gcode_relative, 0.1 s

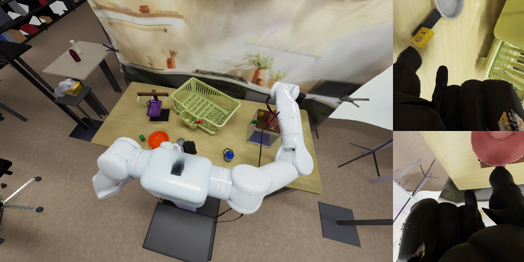R 569 -462 339, 22 14 -97, -50 86 1, 35, tips 7 -117 210, 7 -170 193, -4 -126 111, 10 -126 101, 20 -115 89. L 260 67 92, 7 19 -98, 65 -75 -10, 35, tips 4 134 199, 14 174 190, -1 135 104, 16 126 89, 28 121 85. Camera -138 -92 1042, 50 12 -86, 24 -97 0

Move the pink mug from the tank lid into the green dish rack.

T1 G91 G1 X0.0 Y0.0 Z0.0 A0.0 B0.0 C0.0 S33.2
T2 G91 G1 X-2.1 Y-2.4 Z-1.2 A0.8 B-0.1 C-0.3 S32.0
